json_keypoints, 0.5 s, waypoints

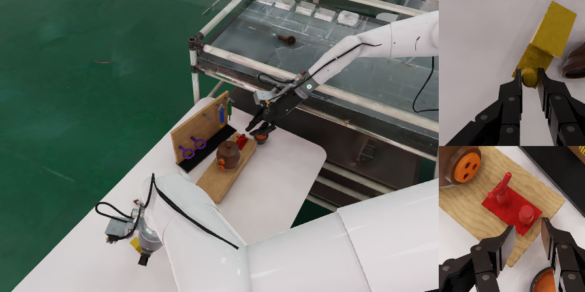R 510 -117 103, 41 49 -77, 76 -65 -2, 24. L 471 423 74, 26 14 -95, 49 -87 0, 14. Camera 135 486 928, 40 -46 -79, -75 -66 0
{"right": {"points": [461.0, -175.8, 195.6, 492.8, -102.4, 103.4, 526.4, -131.2, 102.7]}, "left": {"points": [439.6, 406.1, 188.5, 479.0, 408.8, 73.9, 462.5, 438.0, 73.9]}}

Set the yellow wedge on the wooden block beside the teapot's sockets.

{"right": {"points": [461.0, -175.8, 195.6, 492.1, -101.8, 103.4, 527.0, -131.8, 102.7]}, "left": {"points": [445.2, 378.4, 238.7, 478.3, 363.0, 123.5, 473.3, 391.0, 121.8]}}
